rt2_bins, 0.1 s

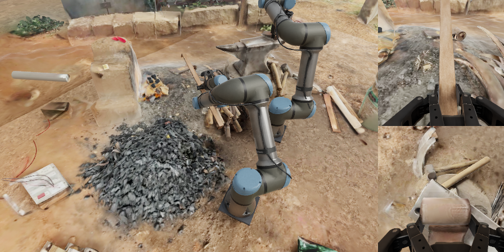R 224 -911 502, -11 -1 -99, 13 99 -2, 82. L 550 -361 271, 63 -45 -63, -58 -81 0, 36. Camera -45 898 1289, 34 -61 -71, -87 -49 0

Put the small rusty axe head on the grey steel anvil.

0 128 128 127 128 129 128 133 128 128 128 128 128 128 255
